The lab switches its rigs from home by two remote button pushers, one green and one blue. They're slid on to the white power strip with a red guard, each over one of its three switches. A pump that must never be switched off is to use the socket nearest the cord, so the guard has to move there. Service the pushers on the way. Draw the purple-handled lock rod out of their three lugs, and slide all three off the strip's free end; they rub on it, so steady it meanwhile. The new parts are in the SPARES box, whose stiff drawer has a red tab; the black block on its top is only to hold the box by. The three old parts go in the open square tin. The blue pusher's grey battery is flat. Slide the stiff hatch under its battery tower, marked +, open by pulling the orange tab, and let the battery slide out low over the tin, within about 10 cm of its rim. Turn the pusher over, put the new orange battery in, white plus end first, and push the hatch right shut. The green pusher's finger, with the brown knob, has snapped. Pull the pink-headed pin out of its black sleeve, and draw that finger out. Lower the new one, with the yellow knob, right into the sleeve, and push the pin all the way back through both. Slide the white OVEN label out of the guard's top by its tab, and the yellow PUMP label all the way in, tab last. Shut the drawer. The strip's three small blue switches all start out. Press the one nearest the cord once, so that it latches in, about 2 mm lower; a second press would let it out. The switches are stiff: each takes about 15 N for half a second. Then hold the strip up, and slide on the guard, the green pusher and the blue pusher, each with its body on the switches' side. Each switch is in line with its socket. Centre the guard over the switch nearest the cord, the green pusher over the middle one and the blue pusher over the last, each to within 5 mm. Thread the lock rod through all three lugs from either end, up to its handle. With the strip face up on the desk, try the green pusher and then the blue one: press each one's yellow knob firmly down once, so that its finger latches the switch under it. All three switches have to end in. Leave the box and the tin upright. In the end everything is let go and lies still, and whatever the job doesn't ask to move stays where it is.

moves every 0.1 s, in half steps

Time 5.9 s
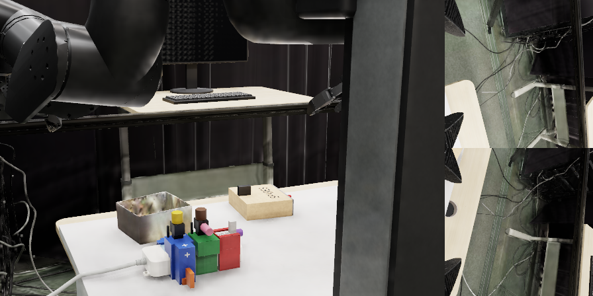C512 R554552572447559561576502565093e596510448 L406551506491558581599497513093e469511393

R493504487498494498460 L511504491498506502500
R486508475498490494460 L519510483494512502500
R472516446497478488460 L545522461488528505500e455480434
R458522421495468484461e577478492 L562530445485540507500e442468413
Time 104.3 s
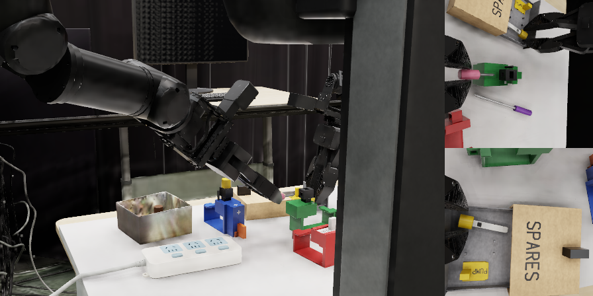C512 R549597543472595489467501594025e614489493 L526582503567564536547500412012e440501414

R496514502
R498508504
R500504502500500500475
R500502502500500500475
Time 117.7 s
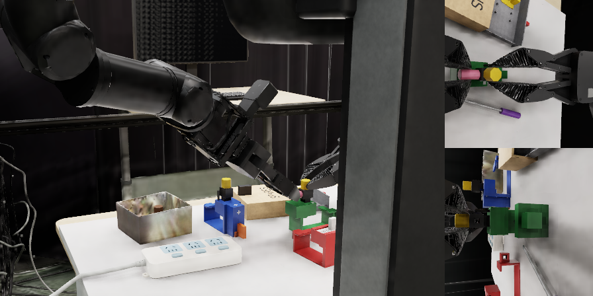C512 R538577510418540458546501411018e612495487 L535583507568564536547500412012e447503420

R500502498
hold
L502498498
L502498498
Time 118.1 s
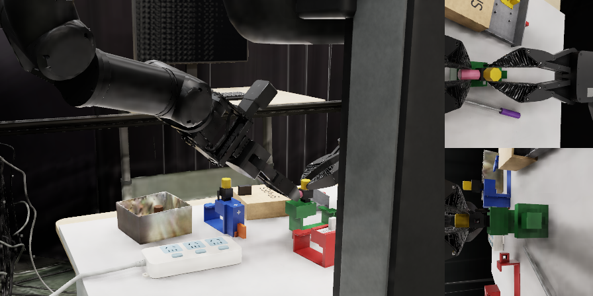C512 R538577510418539458546501411018e611495487 L535583507568564536547500411012e447503420

hold
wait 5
R500500498498500500518 L502498500500500498520
R500500498498500500518 L502498500500500498521
R498500500500500500515 L500500500500500500517
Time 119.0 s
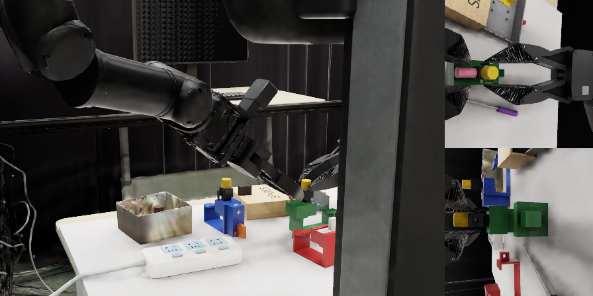C512 R538578509419539457547500412028e611495486 L536582507569563536546499411025e447503420

R500498502500500502506 L496504502500500502507
L496504502
L494504502
R500498506 L494504502
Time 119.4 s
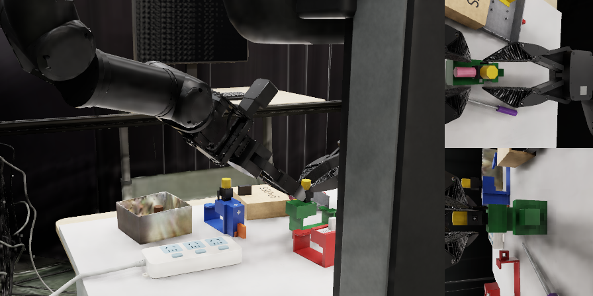C512 R538578509419539457547500412034e610496486 L536582507569563535546499411031e447503420

R500498504 L494504502
L494504502
L494504502
R504494504 L488500499
R510488507 L484494497
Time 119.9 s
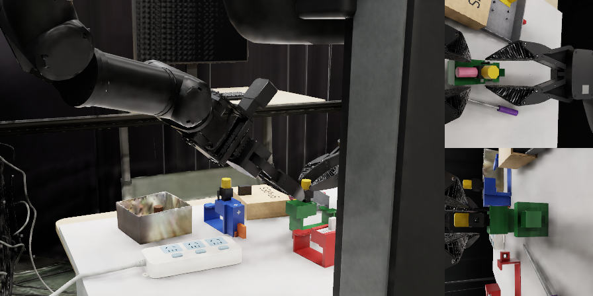C512 R538577510418538457547500412034e611495487 L535582507569563535546499411031e446503419

R514478507496502496500 L477484484
R516472503492504493500 L472478474
R515466493483510487500 L478484448498496504528
R511468483474516478500 L488492427498494506528
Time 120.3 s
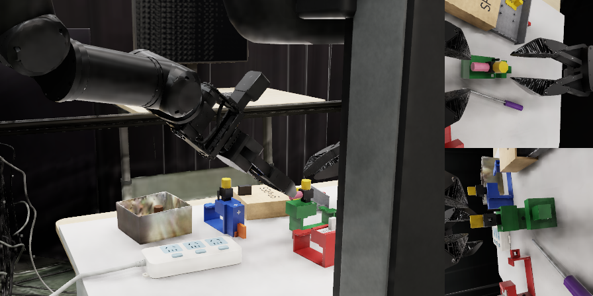C512 R541572511419542459540487409034e623487487 L531578500567565536548500412045e441501413

R508472471464518469500 L514504395496494504521
R505476464458522467500 L525518378496492506508
R503476464457526465495 L531524376494494506500
R505480464457528465495 L531520388494494504500e512502425
